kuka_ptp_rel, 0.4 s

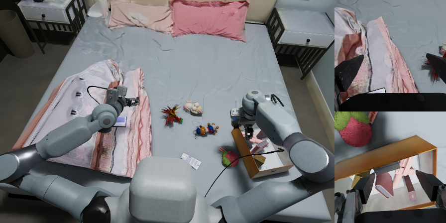R joints -89 -52 43 95 40 -17 -67, 464 -407 150, 6 -23 -97, 100 3 5, 74. L joints 112 21 -100 -123 -139 30 -56, 551 226 286, 82 -8 -57, -11 -99 -1, 101. Camera -95 -9 1115, 56 3 -83, 8 -100 2

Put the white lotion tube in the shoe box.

R: PTP_REL {A1 2.40, A2 -1.56, A3 1.76, A4 5.57, A5 8.55, A6 -7.82, A7 2.19}
R: GRIP(74.3)
